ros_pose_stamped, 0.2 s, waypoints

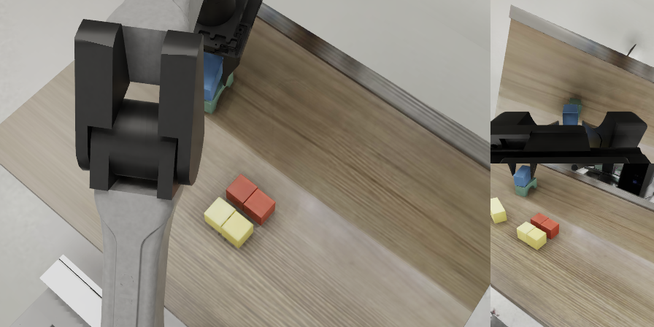R 373 229 54, 9 4 -100, 38 -93 0, 49. Camera 49 -107 750, 33 28 -90, 64 -77 0
pose: {position: {x: 0.3726, y: 0.2295, z: 0.0538}, orientation: {x: -0.980, y: -0.193, z: -0.045, w: 0.009}}
gripper: {position: 0.0487}

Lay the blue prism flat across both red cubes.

pose: {position: {x: 0.3743, y: 0.2301, z: 0.0503}, orientation: {x: -0.980, y: -0.194, z: -0.043, w: 0.009}}
gripper: {position: 0.0486}
